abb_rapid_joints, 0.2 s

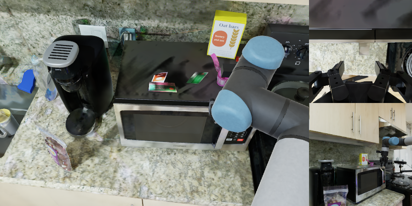R joints -227 -81 78 -93 -86 -29, 505 -328 300, 13 -4 -99, -31 -95 -1, 60. Camera 141 -5 920, 60 -16 -78, -26 -97 0
MoveAbsJ [-227.4,-81.4,78.2,-93.4,-86.2,-29.4], vmax, fine, tool0;
g_MoveTo 60.0;

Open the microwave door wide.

MoveAbsJ [-228.0,-81.5,78.0,-93.6,-85.9,-29.6], vmax, fine, tool0;
g_MoveTo 60.1;
